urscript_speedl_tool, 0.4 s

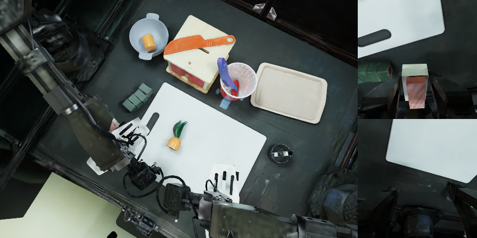R 106 562 -93, 20 98 -2, 12 0 99, 68. L -159 612 51, -16 97 19, -74 1 -67, 35. Camera 705, 0 99 16, 100 0 0

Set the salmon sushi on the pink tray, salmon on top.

speedl(in_tool([0.014, -0.002, -0.013, -0.09, -0.02, -0.42]), a=5) # right
rq_move(2) # right
speedl(in_tool([0.022, -0.053, -0.017, -0.17, -0.01, -0.71]), a=5) # left
rq_move(255) # left
